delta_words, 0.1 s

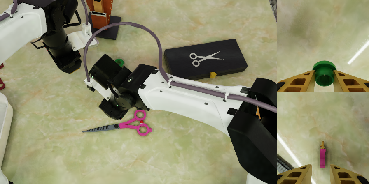R -47 660 265, -27 94 20, 59 0 81, 22. L -182 634 386, 4 100 8, 56 5 -83, 22. Camera 707, 3 91 42, 100 -4 0

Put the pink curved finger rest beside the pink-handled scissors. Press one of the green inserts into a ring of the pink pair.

R right 21 up 27 near 9 tipaway 6 ccw 7 tipleft 12 open 6 L right 38 up 29 near 12 tipaway 14 cw 14 tipright 10 close 22
